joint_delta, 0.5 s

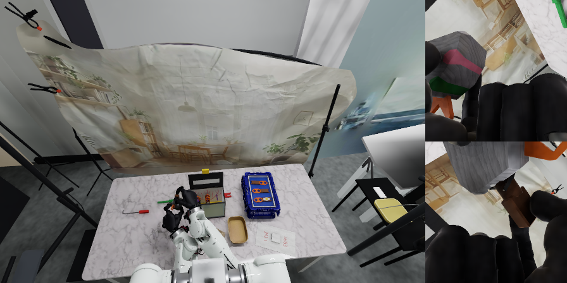R joints -87 -99 48 -106 -58 29 -2, 444 165 354, 25 96 -9, -97 25 2, 11, tips -7 -146 192, 0 -157 183, -30 -137 94, -13 -136 82, 2 -128 80. L joints 120 -105 -75 -118 55 24 37, 418 172 264, 89 -44 -9, 43 90 -9, 42, tips -39 139 190, -29 184 186, -29 139 86, -18 136 76, 1 131 70. Camera -122 -17 1337, 70 -4 -71, -8 -100 -2

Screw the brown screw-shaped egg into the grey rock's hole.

R539539466500558538472489t499499500i500500500 L499499502499502498500480t499500500i500500500
